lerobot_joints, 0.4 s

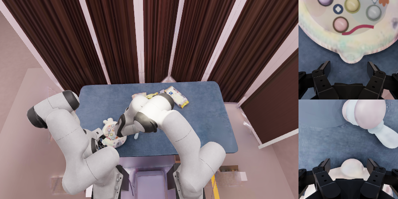R joints 42 56 7 -115 30 176 45, 370 153 33, -4 16 -99, -97 -26 0, 69. L joints 34 54 3 -155 21 212 21, 257 367 35, 10 -11 -99, -74 -67 0, 69. Camera -108 3 1327, 51 -2 -86, -3 -100 1
{"right_j1.pos": 42.0, "right_j2.pos": 55.8, "right_j3.pos": 6.8, "right_j4.pos": -115.4, "right_j5.pos": 30.3, "right_j6.pos": 175.5, "right_j7.pos": 45.3, "right_grip.pos": 81, "left_j1.pos": 34.4, "left_j2.pos": 54.5, "left_j3.pos": 2.6, "left_j4.pos": -154.6, "left_j5.pos": 20.9, "left_j6.pos": 211.9, "left_j7.pos": 20.8, "left_grip.pos": 81}

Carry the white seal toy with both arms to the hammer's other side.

{"right_j1.pos": 42.9, "right_j2.pos": 38.6, "right_j3.pos": 4.4, "right_j4.pos": -126.3, "right_j5.pos": 29.9, "right_j6.pos": 168.3, "right_j7.pos": 46.8, "right_grip.pos": 81, "left_j1.pos": 45.9, "left_j2.pos": 29.6, "left_j3.pos": -2.3, "left_j4.pos": -167.9, "left_j5.pos": 27.3, "left_j6.pos": 199.2, "left_j7.pos": 21.1, "left_grip.pos": 81}
